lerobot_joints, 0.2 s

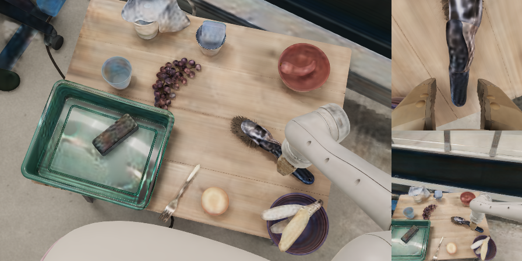R joints -14 42 42 94 -30 57 -23, 501 -170 62, 0 0 -100, 89 -46 0, 62. Camera 146 10 1307, 30 6 -95, 20 -98 0
{"j1.pos": -14.2, "j2.pos": 41.7, "j3.pos": 41.8, "j4.pos": 94.4, "j5.pos": -30.2, "j6.pos": 56.8, "j7.pos": -22.7, "grip.pos": 48}

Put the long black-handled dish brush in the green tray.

{"j1.pos": -13.7, "j2.pos": 44.4, "j3.pos": 41.1, "j4.pos": 95.0, "j5.pos": -32.5, "j6.pos": 54.4, "j7.pos": -20.8, "grip.pos": 48}
